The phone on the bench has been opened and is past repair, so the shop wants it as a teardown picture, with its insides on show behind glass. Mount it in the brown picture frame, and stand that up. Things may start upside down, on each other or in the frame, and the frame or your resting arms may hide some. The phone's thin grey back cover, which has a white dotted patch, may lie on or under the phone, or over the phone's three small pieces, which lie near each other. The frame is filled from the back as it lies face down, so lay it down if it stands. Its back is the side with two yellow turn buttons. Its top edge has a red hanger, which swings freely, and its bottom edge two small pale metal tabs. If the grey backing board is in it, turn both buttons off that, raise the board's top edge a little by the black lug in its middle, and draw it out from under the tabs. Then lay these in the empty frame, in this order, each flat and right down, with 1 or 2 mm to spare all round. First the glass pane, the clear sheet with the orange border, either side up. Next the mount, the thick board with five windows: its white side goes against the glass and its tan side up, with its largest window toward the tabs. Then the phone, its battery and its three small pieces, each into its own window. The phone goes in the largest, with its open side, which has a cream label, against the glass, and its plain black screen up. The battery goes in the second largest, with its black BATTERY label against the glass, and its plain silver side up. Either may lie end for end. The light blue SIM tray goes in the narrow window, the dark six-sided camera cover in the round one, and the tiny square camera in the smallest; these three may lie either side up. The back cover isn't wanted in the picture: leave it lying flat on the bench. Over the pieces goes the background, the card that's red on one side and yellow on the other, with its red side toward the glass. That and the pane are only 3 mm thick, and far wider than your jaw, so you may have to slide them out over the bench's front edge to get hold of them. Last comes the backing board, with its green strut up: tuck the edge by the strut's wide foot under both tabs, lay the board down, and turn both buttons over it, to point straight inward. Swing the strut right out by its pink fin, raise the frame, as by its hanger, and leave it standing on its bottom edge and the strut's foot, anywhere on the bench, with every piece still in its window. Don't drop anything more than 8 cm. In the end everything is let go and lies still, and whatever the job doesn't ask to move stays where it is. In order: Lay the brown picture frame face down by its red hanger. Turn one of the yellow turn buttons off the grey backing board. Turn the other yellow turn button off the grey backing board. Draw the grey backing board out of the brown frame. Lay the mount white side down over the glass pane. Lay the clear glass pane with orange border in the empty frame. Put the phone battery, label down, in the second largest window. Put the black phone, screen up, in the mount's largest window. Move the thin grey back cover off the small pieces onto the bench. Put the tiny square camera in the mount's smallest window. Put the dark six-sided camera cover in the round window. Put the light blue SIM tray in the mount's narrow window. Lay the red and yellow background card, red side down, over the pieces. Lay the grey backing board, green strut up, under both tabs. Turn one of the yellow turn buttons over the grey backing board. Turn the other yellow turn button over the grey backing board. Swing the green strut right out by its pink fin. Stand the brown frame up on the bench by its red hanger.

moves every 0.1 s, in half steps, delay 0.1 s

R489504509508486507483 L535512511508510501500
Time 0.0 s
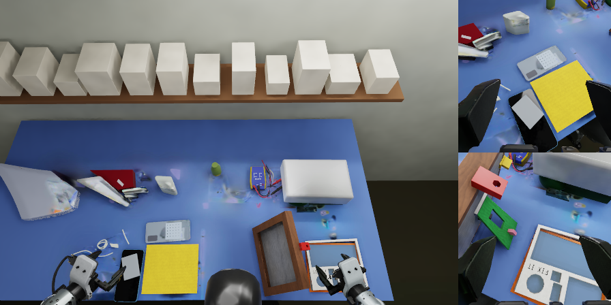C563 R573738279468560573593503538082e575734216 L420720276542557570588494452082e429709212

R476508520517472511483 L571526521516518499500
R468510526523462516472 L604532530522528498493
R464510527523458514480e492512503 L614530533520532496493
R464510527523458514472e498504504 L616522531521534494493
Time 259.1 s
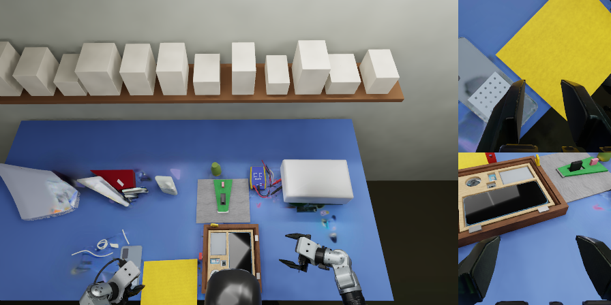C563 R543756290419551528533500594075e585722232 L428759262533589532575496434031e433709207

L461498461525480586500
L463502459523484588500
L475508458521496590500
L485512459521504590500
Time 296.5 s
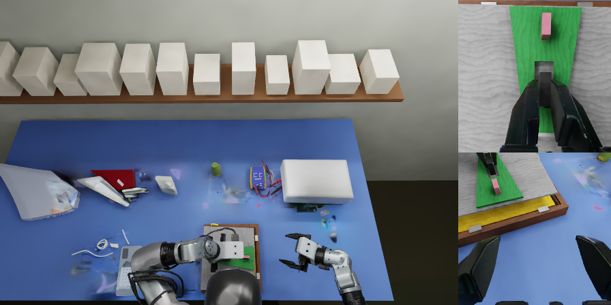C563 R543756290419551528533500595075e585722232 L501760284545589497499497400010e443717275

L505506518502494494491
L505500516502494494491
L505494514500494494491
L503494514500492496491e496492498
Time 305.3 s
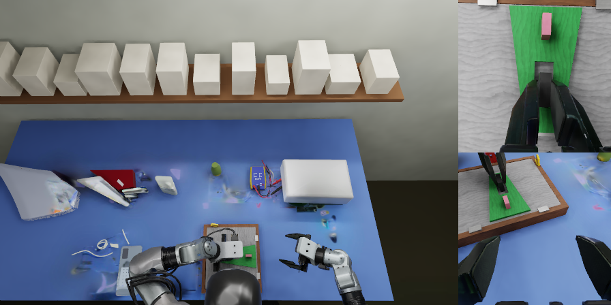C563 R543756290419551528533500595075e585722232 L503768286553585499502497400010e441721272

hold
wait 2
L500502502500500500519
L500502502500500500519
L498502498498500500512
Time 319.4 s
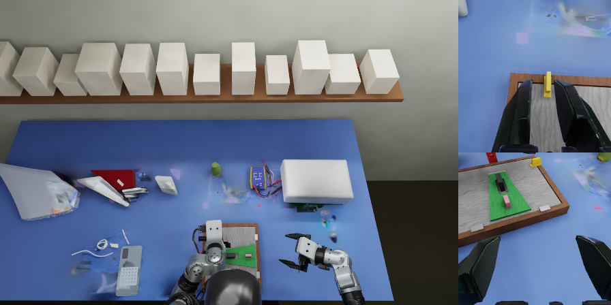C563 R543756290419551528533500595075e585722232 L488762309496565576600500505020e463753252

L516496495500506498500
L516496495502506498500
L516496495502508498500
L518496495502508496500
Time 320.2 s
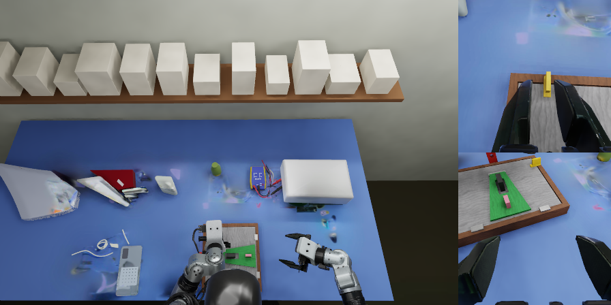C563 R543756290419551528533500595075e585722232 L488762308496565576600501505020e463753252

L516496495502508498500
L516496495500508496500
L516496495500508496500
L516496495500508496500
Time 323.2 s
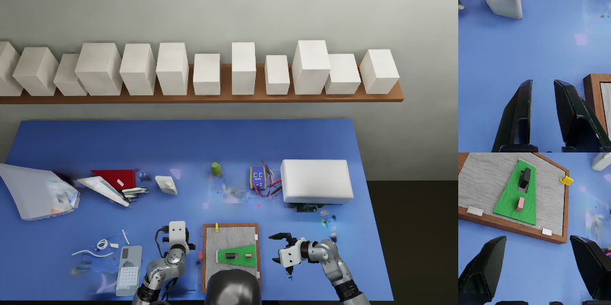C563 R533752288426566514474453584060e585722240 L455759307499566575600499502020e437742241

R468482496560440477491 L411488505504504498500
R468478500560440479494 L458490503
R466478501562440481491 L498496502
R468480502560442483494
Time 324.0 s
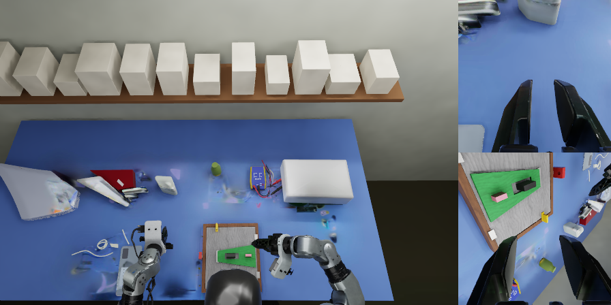C563 R520743290431571513428431497038e579724255 L443758307500564577600499501020e433737235

R452514468542428477490 L506502496
R451522460538426475493 L506502496
R450530450532424472493 L506500496
R450536444528424472500 L504500498
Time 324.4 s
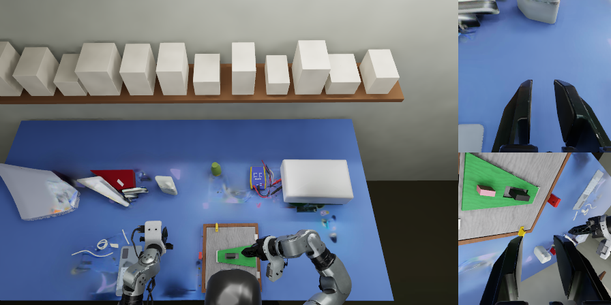C563 R511744285437577502433446449027e571723265 L443758307500565576600498501020e433737235

R450540440524422472500
R451544438522422472500
R449546436522420474500
R447548438522420474500
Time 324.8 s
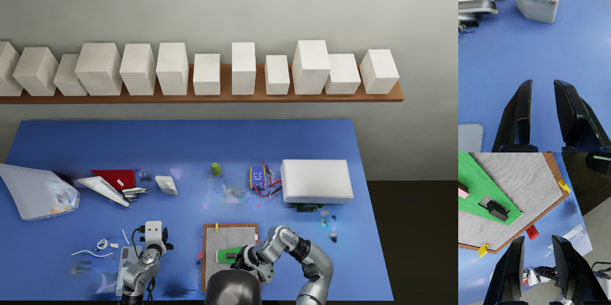C563 R501750275451586487459464416026e558722275 L443758307501565576600498500020e433737235

R450550442522420476500e393482536
R454550446524422476500e388476525
R465552457526424474500
R473552464526426474500
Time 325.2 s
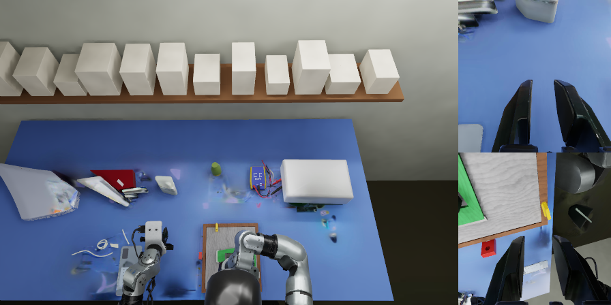C563 R490756263470593478503478403026e542718280 L443758307501565576600498500020e433737235

R489540489521454482500
R496526496511480489500
R502512500502496496500e496484504
R498504498e498484504
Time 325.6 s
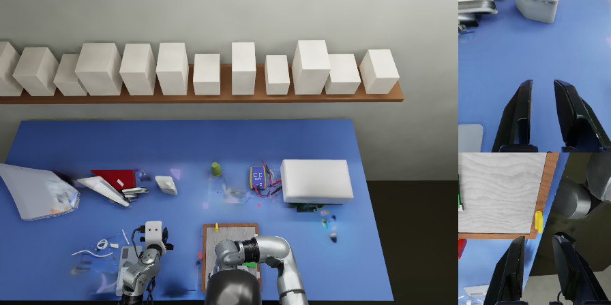C563 R489761262482596481520484403026e533714281 L443758307501565576600498500020e433737235

R496502502
hold
hold
hold
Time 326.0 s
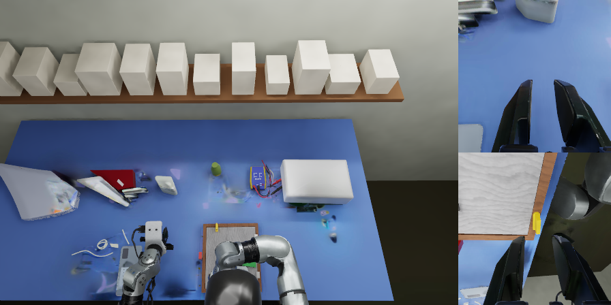C563 R489761262481596481520485403026e533713282 L443758307501565576600498500020e433737235

hold
hold
hold
hold
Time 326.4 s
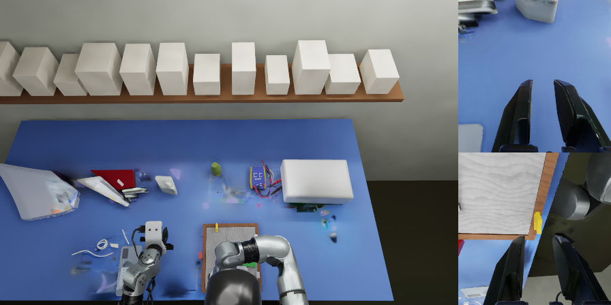C563 R489761262481596481520485403026e533713282 L443758307501565576600498500020e433737235

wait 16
R498516496
R495532492
R495540492
R496538494e500506498
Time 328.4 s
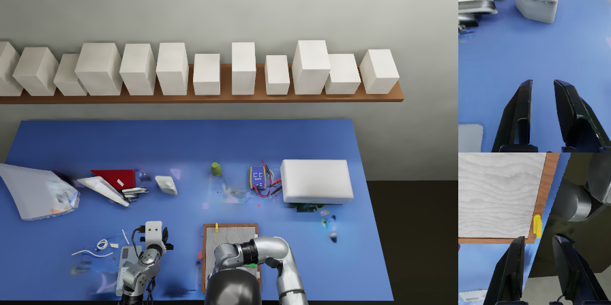C563 R488765261481596481521485403025e532715281 L443758307501565576600498500020e433737235

R500534496e502494502
R502532496
R502522498
R502510500
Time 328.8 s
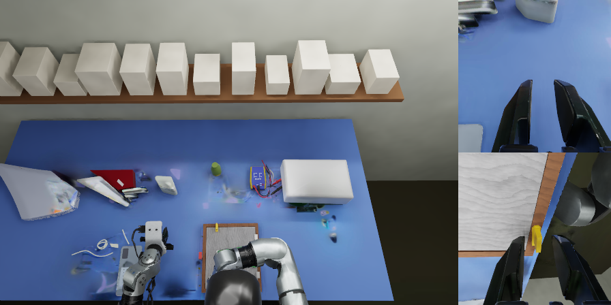C563 R488770260481597482521486403026e532716281 L443758307501565576600498500020e433737235

R502504500500502500494
R502502500500502500494
R502502500500500500488
R502500498498500500489
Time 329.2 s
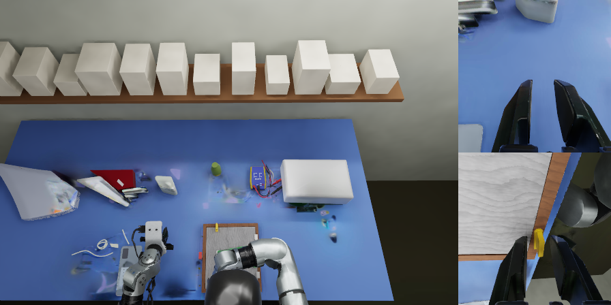C563 R488771260481597482520486403017e532716281 L443758307501565576600498500020e433737235

R502500500500500500491
R502500500500500500493
R502500500500500500495
R502500500500500500495
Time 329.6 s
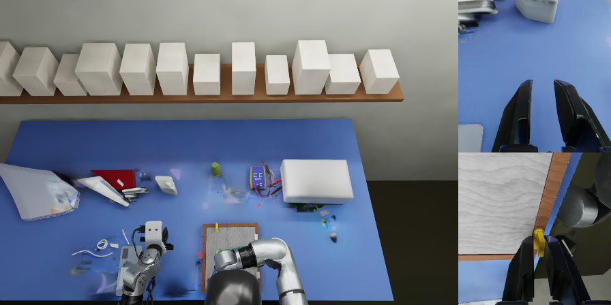C563 R488771260481597482521486403009e532716281 L443758307501565576600498500020e433737235

R502500500500500500495
R502500500500500500504
hold
hold
hold
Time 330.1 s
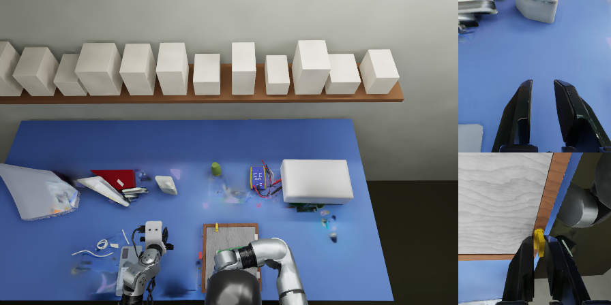C563 R488771260481597483521487403009e532716281 L443758307501565576600498500020e433737235

R502500500494520494500
R502500502489540487500
R502500500483554481500
R502502498482556479500
R502502500482558479500
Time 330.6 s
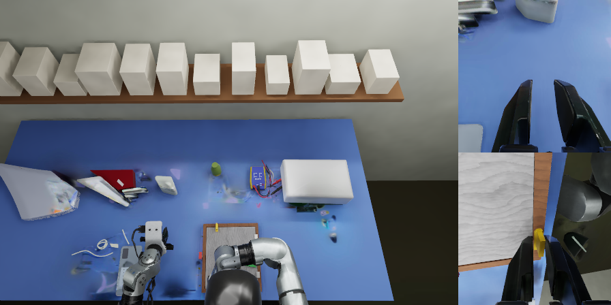C563 R488771261484597481496480402010e532715281 L443758307501565576600498500020e433737235

R502502500484560479500
R504502500484560479500
R504502500484560479504
R504502498484558479500
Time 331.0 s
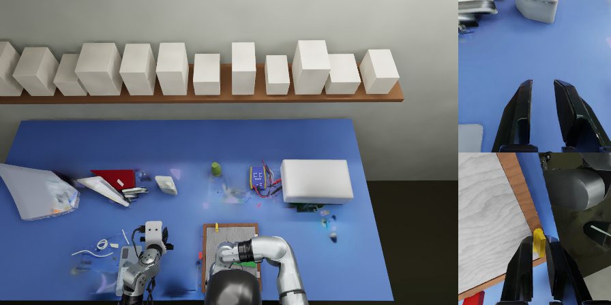C563 R489771261488597478461475411010e533714281 L443758307501565576600498500020e433737235

R504502498486558477500
R504502500488558475500
R504502500488558475500
R504502498488558475500
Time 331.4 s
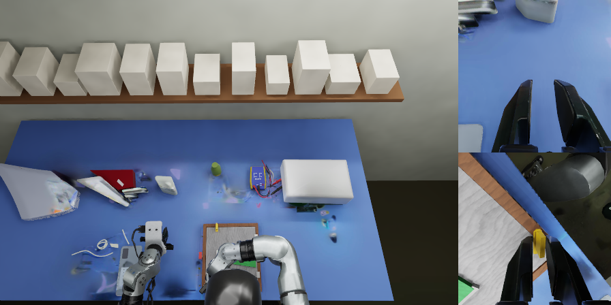C563 R490771261493596475431477431010e534713282 L443758307501565576600498500020e433737235

R504502498488558475500
R504502498488558475500
R504502498490558475500
R504502498490558475500
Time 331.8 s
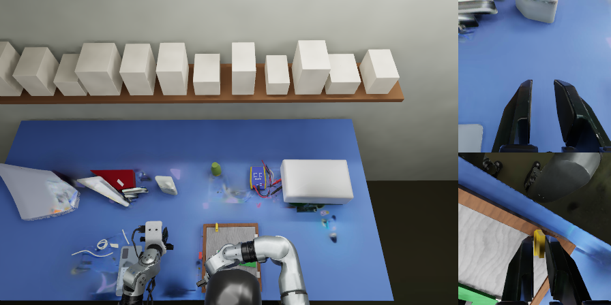C563 R491771261497596471410485458009e535714282 L443758307501565576600498500020e433737235

R504502498492558473500
R504500498492556473500
R504500496492554475500
R502500496493534483500
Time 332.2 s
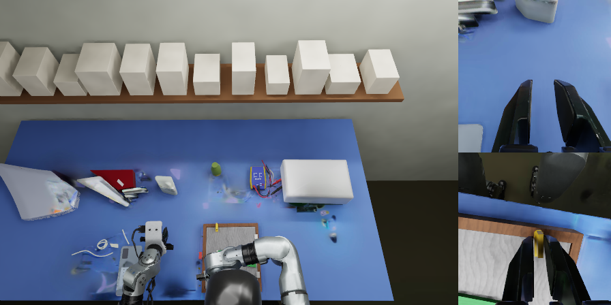C563 R491771260500595468401497490009e535714282 L443758307501565576600498500020e433737235

R502500496497516492500e492486501
Re492486501
R500500496
R500500496498502498514
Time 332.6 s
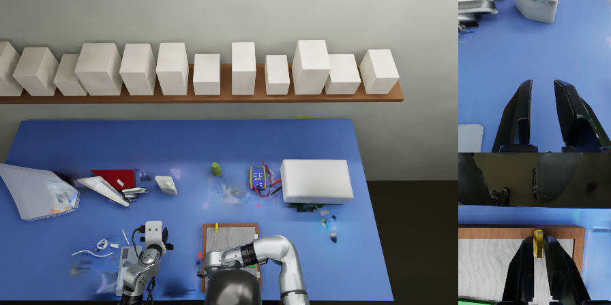C563 R491771260501594467400500497009e535713282 L443758307501565576600498500020e433737235

R500500496498500498511
R500500498500500498507
hold
hold
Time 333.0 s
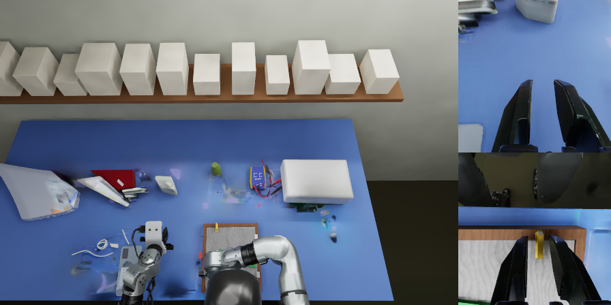C563 R492771260501594467400500498019e535713282 L443758307501565576600498500020e433737235

hold
hold
hold
R500482502
R499466508
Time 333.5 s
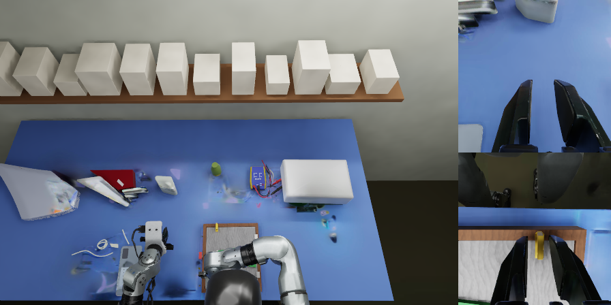C563 R492770260502594467400501497019e534712282 L443758307501565576600498500020e433737235

R497452512
R497448516
R499464510e506468504
R500480504e504478502
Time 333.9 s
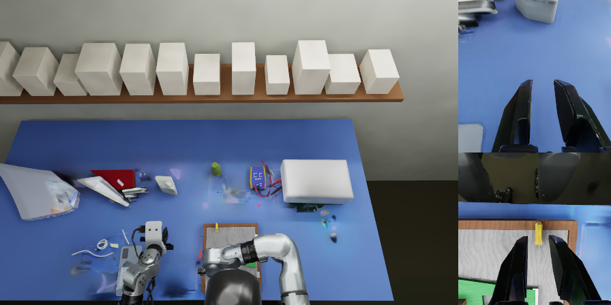C563 R492763262503594467400502497019e535708283 L443758307501565576600498500020e433737235

R500496502
R500500502
R500500504
R500500504
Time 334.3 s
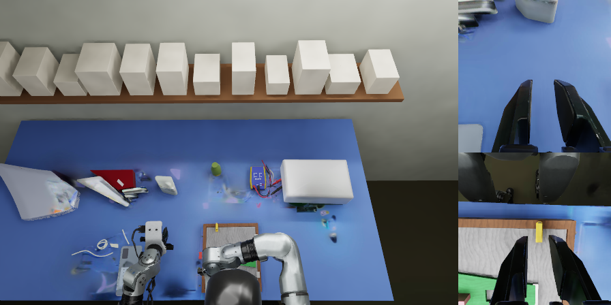C563 R492762262503594467400502497019e537705283 L443758307501565576600498500020e433737235

R500500506
R500500506
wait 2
R532486525504508500500
R567474543508514499500
R603478564512520497500
R617488565512518497500
R627498572514518497500 L541494489496524504500
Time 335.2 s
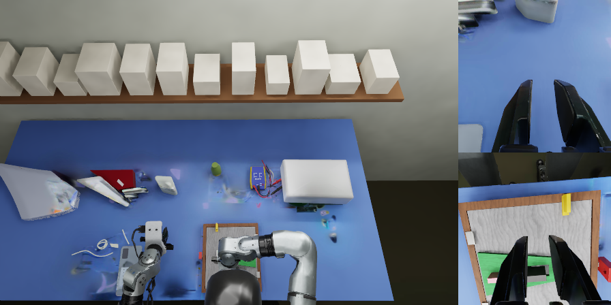C563 R507758272499596472401502511019e551701281 L443758307501565576600498500020e432737236

R631504576516518495500e598472455 L584490476491548509500
R630504578519518493500e582474452 L623494465485570513500
R632504580517520493500 L636502458483576513500
R632504582517520493500 L636508454481578513500
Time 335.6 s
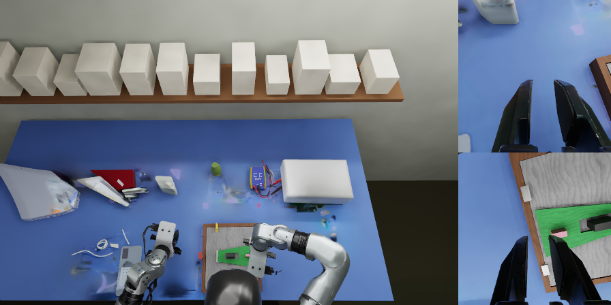C563 R530759286498598481403503525019e567698274 L459756304521569570594505467020e430732241

R634504583517520493500 L636512450479578514500e494454576
R636502585519520493500 L634514448477578516506e507450593
R638500587519522493500 L633520444475576516506
R642500587517524493500 L633524440473576514505
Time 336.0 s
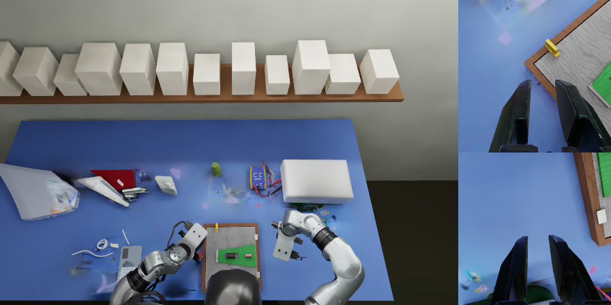C563 R552759300499600491408503538019e572698270 L484753298543575549568509427025e433726257

R644498587517526493500 L625528439473574518500
R596498556512516495500 L619524443474574522500e592474605
R552498522506510496500 L618520447478574522500e609466595
R522498500 L600530457482566521500
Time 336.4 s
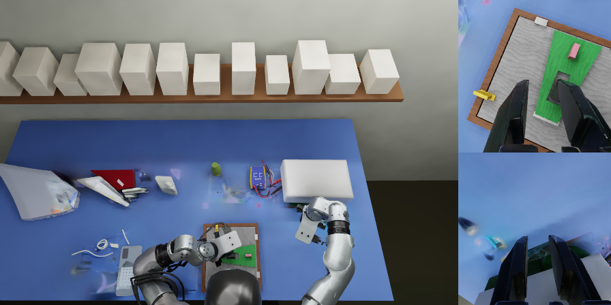C563 R569759311501600499412501547019e569701273 L507755289552584516526503403027e447724274

R512500499 L583538468485556519500
R508500499 L541526493495530514500
R510500499 L515510509501510508500
R508500499 L499502508
